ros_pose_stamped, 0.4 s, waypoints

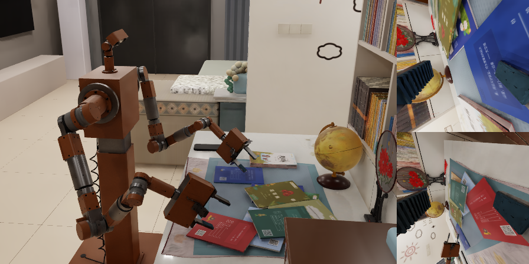R 516 -539 161, 79 29 -54, -51 -18 -84, 88. L 614 73 73, 72 -44 -54, -46 28 -84, 88. Base. Head 0 52. Camera 599 -1719 877, -12 93 -34, 99 12 0
right_pose: {position: {x: 0.5163, y: -0.5388, z: 0.1607}, orientation: {x: -0.719, y: 0.505, z: -0.272, w: 0.392}}
right_gripper: {position: 0.0880}
left_pose: {position: {x: 0.6143, y: 0.0734, z: 0.0733}, orientation: {x: -0.427, y: 0.766, z: -0.420, w: 0.234}}
left_gripper: {position: 0.0876}
base: {forward: 0.0000, left: 0.0000, turn_left: 0.000}
head: {pan: 0.000, tilt: 0.908}

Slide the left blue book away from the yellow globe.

right_pose: {position: {x: 0.5163, y: -0.5385, z: 0.1603}, orientation: {x: -0.719, y: 0.504, z: -0.271, w: 0.393}}
left_pose: {position: {x: 0.6155, y: 0.0720, z: 0.0672}, orientation: {x: -0.424, y: 0.769, z: -0.418, w: 0.233}}
left_gripper: {position: 0.0880}
head: {pan: 0.000, tilt: 0.905}
